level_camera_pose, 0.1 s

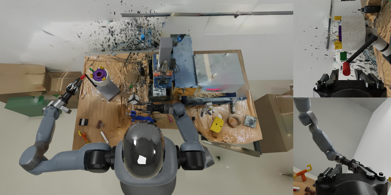R -92 1041 334, -99 -16 1, 8 -43 90, 25. L -489 1057 543, 52 0 86, 0 100 0, 40. Camera 1283, -1 93 36, 100 1 0
R477760334401484501508457590025 L378764386552500586500600500040

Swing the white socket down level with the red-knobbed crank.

L378764387552500586500600500039
